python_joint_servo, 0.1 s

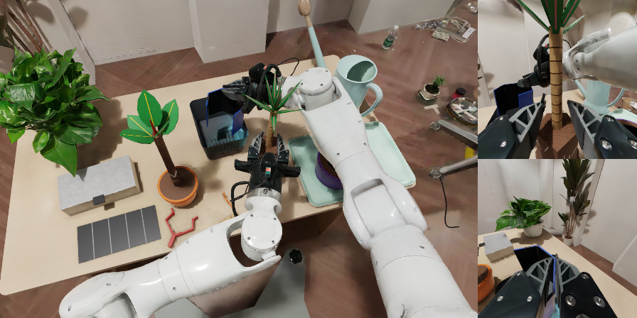R joints -38 -69 61 -46 19 11 53, 665 -85 202, 52 78 -34, 83 -55 1, 3. L joints 53 -80 -11 -96 -40 5 58, 479 -154 216, 94 -35 -8, -35 -94 0, 35. Camera 104 0 817, 48 -10 -87, -20 -98 0
right.servo_j([-0.663, -1.201, 1.070, -0.795, 0.326, 0.192, 0.919])
right.gripper.move(0.003)
left.servo_j([0.931, -1.394, -0.189, -1.675, -0.704, 0.094, 1.019])
left.gripper.move(0.035)

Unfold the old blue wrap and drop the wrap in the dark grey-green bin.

right.servo_j([-0.711, -1.233, 1.070, -0.755, 0.317, 0.136, 0.854])
right.gripper.move(0.000)
left.servo_j([0.944, -1.376, -0.179, -1.708, -0.699, 0.103, 1.037])
left.gripper.move(0.036)
